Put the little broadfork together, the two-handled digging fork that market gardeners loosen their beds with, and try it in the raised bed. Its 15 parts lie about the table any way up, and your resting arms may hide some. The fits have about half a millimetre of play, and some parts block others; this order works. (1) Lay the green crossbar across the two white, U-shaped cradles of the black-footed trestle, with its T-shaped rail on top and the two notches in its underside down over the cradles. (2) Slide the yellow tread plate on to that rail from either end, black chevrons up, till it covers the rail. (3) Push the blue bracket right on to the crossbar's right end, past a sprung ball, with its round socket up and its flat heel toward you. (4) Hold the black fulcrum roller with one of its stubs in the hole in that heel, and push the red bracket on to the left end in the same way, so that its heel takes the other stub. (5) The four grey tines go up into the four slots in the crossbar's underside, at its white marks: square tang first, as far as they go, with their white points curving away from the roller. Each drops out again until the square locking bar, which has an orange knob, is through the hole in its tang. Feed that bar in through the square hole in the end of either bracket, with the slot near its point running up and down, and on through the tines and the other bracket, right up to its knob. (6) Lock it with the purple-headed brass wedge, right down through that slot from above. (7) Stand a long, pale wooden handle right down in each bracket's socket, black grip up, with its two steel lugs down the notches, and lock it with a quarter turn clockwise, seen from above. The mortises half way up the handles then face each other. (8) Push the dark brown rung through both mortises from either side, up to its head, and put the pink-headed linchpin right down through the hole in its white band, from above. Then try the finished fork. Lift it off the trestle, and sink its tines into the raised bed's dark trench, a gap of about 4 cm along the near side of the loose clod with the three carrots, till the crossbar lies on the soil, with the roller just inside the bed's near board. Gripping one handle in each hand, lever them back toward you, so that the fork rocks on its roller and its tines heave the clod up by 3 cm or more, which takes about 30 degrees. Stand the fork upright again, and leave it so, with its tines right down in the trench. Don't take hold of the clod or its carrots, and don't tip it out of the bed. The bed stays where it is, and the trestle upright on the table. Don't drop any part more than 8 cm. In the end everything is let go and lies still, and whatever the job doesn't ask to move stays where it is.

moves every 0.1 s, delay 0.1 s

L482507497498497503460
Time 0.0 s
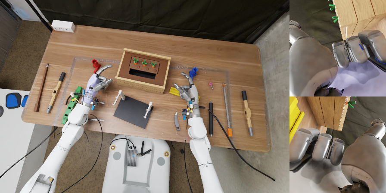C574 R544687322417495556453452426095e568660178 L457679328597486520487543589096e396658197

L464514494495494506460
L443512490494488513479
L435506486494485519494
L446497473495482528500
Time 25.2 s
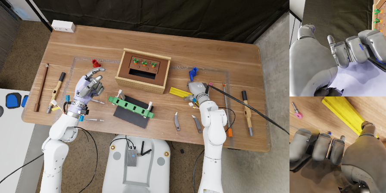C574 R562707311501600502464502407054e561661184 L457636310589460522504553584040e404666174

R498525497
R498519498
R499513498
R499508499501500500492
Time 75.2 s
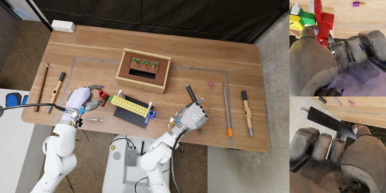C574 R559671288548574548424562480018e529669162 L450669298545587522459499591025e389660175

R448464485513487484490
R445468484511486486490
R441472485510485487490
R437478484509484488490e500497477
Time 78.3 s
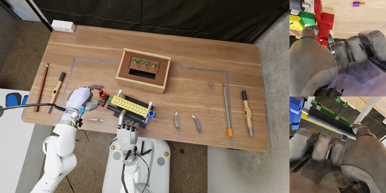C574 R476677277509543590475588461018e532668149 L450669298545587522459499591025e389660175

R505501498
R506501497
R506502498
R504501499
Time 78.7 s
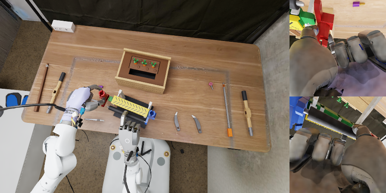C574 R478677276509543590475588460018e534668148 L450669298545587522459499591025e389660175

hold
hold
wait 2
L502500499
L504499498501500500490
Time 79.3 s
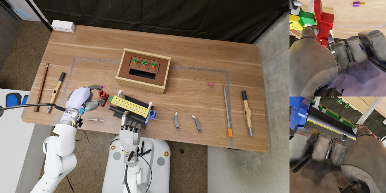C574 R479677276509543590474588460018e534668148 L450669298545587522458499591025e389660175

L507499496
L509500495
L510501495
L510500496
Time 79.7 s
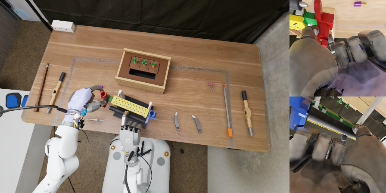C574 R479677276509543590474588460018e534668148 L452669297545587523458498591025e390660175

L510499497
L510500496
L509500496
L507500497
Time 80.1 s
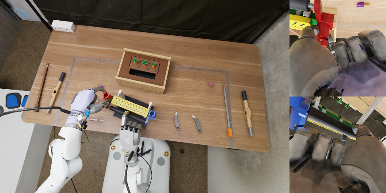C574 R479677276509543590474588460018e534668148 L455669296545587523458498591025e391661175

L509500496
L509500496
L507500497
L504500498
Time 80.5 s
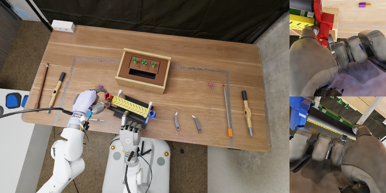C574 R479677276509543590474588460018e534668148 L457669295545587523458498591025e392661176

L503500499
L502500499
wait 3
R500500500500500500517 L501500499500500499518
R500500500500500500517 L501500499500500499518
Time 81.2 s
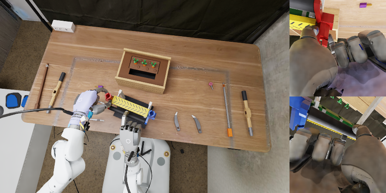C574 R479677276509543590474588460018e534668148 L457669295545586523458498591025e392661176

R499500500500500500513 L501500499500500500516
hold
hold
hold
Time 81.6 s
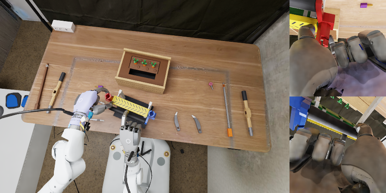C574 R479677276509543590474588460030e535668147 L458669294545586523458498591038e392661175

hold
R507498490 L492493497
R514495480 L484486493
R517496474 L478482491
R517495474 L478482490
R512483485503497500500 L483480501502502499500
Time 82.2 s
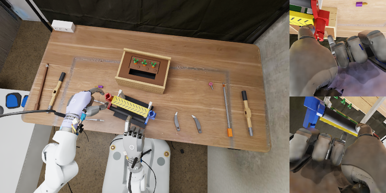C574 R484675268509543590475588461031e540667142 L452663292545586522458498591038e389659174

R507471497506495500500 L488477512503504499500
R509452506510494498500 L494470528504508496485
R512440510512493496500 L501463540505513493485
R527440515511497494500 L512460545505519486495
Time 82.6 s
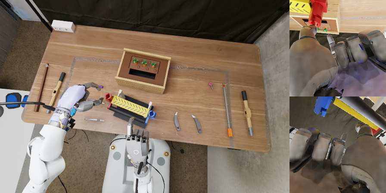C574 R487662267503534594479592467031e550665140 L451654297552583520469497595028e386657178

R539445518509501492500 L522460544504524479500
R552463522504506493500 L524458536505525473500
R560477526500510496500 L523456529505525471500
R563496527495512500500 L516461517505524468500
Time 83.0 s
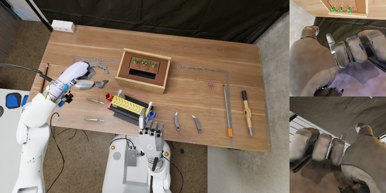C574 R504645274509526596487596475031e563662145 L462638310579562500504495600025e392657195

R563506526492513503500 L509465509504522466500
R561517524490513506500 L504487500501518467500
R560523521489513508500 L502504494498515469500
R559530516488513511500 L502510497497508482500
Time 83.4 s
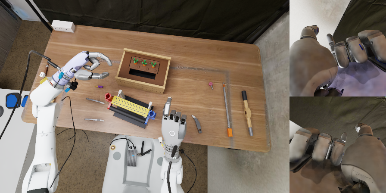C574 R528649284523539589476591466031e567661146 L466627311594521475529482594025e403655209

R558534513488513513500 L501505502498502494500
R556539508487513515500 L499497501
R555541504488513517500 L499498501
R553542498489513519500
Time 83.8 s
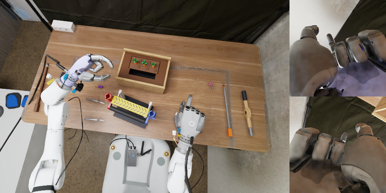C574 R551664289527560575451576457031e566662146 L467629310595511470532481593024e408655212

R553544493489513520500
R553543487490514521500
R553542482492515522500e483504488
R553539476494516521500e480503485
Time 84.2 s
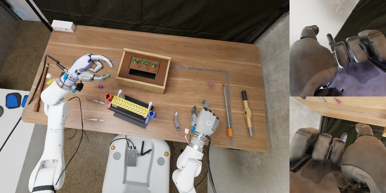C574 R571683286518577561424550459031e562663143 L467629310595511470532481593025e408655212

R555537471494517520500
R555532465495517518500
R555526461497517517500
R555521457498517514500
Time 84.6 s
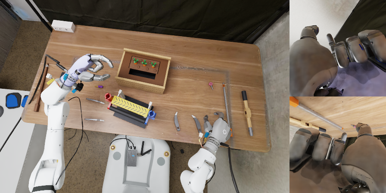C574 R591698274507585552406522476031e555664138 L467629310595510470532481593025e408655212

R556517455499518511500
R551513455499516509500
R546509456499515507500
R538504463499512504500e489499491
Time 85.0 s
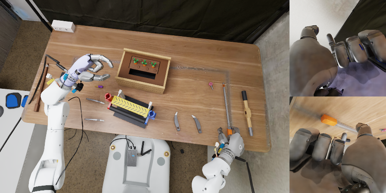C574 R610705257504587550400506498031e550663133 L467629310595510470532481593025e408655212

R529503471499509503500
R515501485500504502500
R506500494
hold
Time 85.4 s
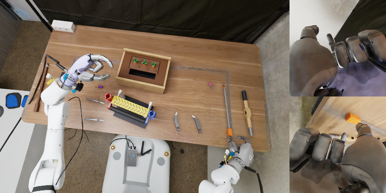C574 R620706248506587548400502508031e547663131 L467629310595510470532481593025e408655212

hold
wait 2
R500509503
R502518507
R503524509
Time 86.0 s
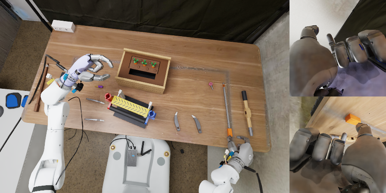C574 R620708248506587549400502508031e547663131 L467629310595510470532481593025e408655212

R503524510
R502516507
R500509504
R500505503500499500495
